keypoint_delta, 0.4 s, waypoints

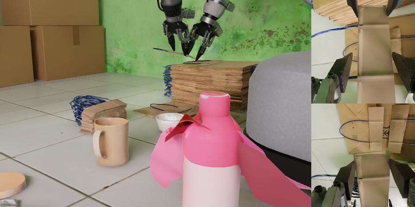R 137 113 1254, -40 92 -2, 64 27 -72, 47. L 84 90 1202, 19 86 47, 65 25 -72, 56. Camera 325, 0 23 97, 100 0 0

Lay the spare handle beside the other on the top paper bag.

R501499500510502496488495516 L474491459511497493503509490
